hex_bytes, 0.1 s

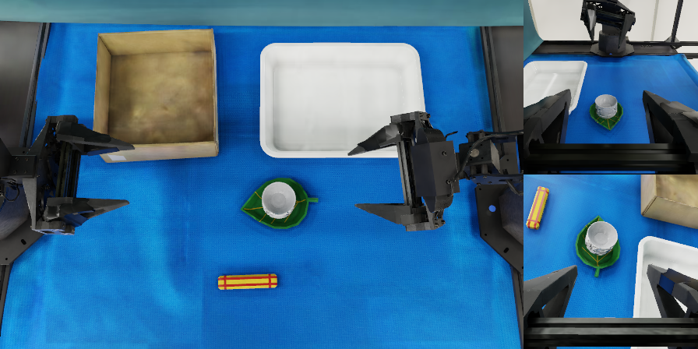R 142 626 179, -80 60 5, -13 -25 96, 68. L -182 579 171, 100 -1 0, 0 0 -100, 69. Camera 798, 0 96 28, 100 0 0

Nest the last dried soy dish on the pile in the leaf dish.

800800800800800800096800800800800800800000
